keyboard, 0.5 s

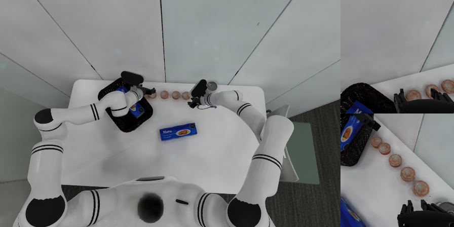R 113 894 330, -38 88 29, 61 1 79, 20. L -133 826 381, 18 79 58, 96 0 -29, 61. Camera 958, -1 96 28, 100 1 0

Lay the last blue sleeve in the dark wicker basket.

R> d13 r1 s30 q9 j1 x1 L> a52 r12 s18 i1 e1
